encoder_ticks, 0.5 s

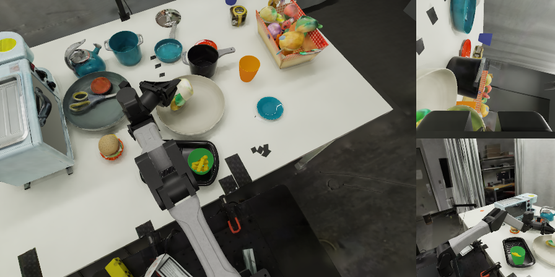R joints 3 169 128 33 59 -93, 632 -135 111, 55 -83 -9, 21 4 98, 3. Camera 149 0 758, 36 -18 -91, -46 -89 0
2082,3976,3499,2418,2720,991,3

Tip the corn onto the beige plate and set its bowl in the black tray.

2052,3727,3315,2073,2628,1496,0
